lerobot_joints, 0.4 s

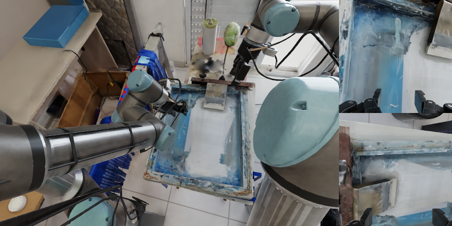R joints 92 -59 72 -85 -74 -93, 611 -56 176, -31 27 -91, -95 -8 30, 88. L joints 64 -83 134 -161 -100 147, 468 148 77, 22 -31 -92, 6 -94 33, 53. Camera 75 0 752, 48 24 -84, 25 -96 -13
{"right_j1.pos": 91.9, "right_j2.pos": -59.0, "right_j3.pos": 71.7, "right_j4.pos": -84.6, "right_j5.pos": -74.1, "right_j6.pos": -92.7, "right_grip.pos": 100, "left_j1.pos": 64.2, "left_j2.pos": -83.5, "left_j3.pos": 134.4, "left_j4.pos": -161.0, "left_j5.pos": -100.4, "left_j6.pos": 146.5, "left_grip.pos": 61}

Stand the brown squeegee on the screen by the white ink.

{"right_j1.pos": 91.9, "right_j2.pos": -59.0, "right_j3.pos": 71.7, "right_j4.pos": -84.6, "right_j5.pos": -74.1, "right_j6.pos": -92.7, "right_grip.pos": 100, "left_j1.pos": 76.1, "left_j2.pos": -54.5, "left_j3.pos": 113.9, "left_j4.pos": -183.5, "left_j5.pos": -133.6, "left_j6.pos": 149.8, "left_grip.pos": 60}
